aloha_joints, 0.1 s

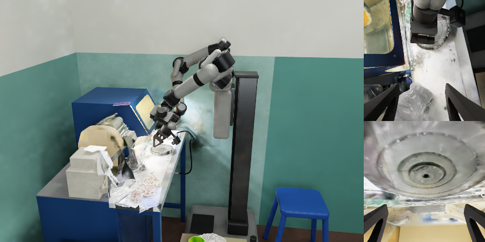R joints -75 -5 -120 -93 -32 42 -51, 357 60 53, 51 -10 -85, 20 98 0, 89. L joints -40 113 -59 -131 12 -26 -37, 300 237 246, 19 -58 -79, -92 18 -35, 53. Camera -17 1792 834, 12 -93 -34, -99 -13 0
[-0.705, 1.967, -1.025, -2.295, 0.207, -0.455, -0.640, 0.59, -1.310, -0.080, -2.101, -1.625, -0.553, 0.729, -0.894, 0.98]

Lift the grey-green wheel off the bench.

[-0.653, 1.963, -1.090, -2.246, 0.322, -0.488, -0.612, 0.60, -1.249, -0.056, -2.042, -1.561, -0.486, 0.764, -0.936, 1.00]
